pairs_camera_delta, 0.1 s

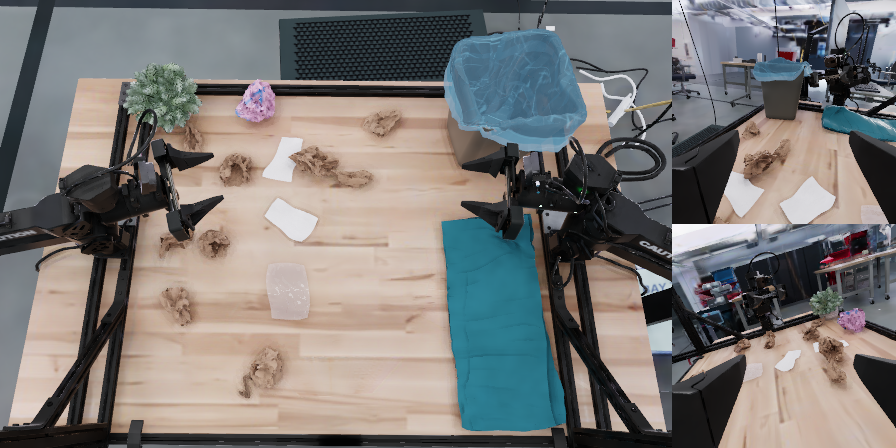R 233 -68 900, -99 -12 8, 15 -82 56, 80. L -217 -80 894, 95 -28 10, 30 89 -35, 80. Camera 1019, 1 -32 -95

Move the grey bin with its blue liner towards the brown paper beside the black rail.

R: position x=-1 y=-1 z=-1 rotation rx=-0.4 ry=+0.5 rz=+0.1
